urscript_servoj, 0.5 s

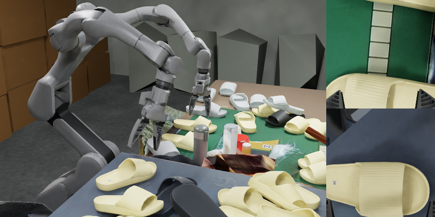R joints 74 -29 -163 -68 23 43 70, 484 -413 226, -21 -31 -93, 52 77 -38, 117. L joints -64 41 146 -86 -48 24 -51, 519 301 108, -5 -4 -100, -100 -9 5, 92. Camera 1026 -1664 879, -32 88 -34, 94 34 0
servoj([1.2853, -0.5044, -2.8382, -1.1917, 0.4029, 0.7523, 1.2215]) # right
rq_move(7) # right
servoj([-1.1105, 0.7122, 2.5508, -1.4953, -0.8361, 0.4145, -0.8903]) # left
rq_move(60) # left

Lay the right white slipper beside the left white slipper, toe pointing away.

rq_move(4) # right
servoj([-1.1028, 0.7949, 2.4112, -1.7721, -1.0350, 0.7391, -0.6275]) # left
rq_move(1) # left
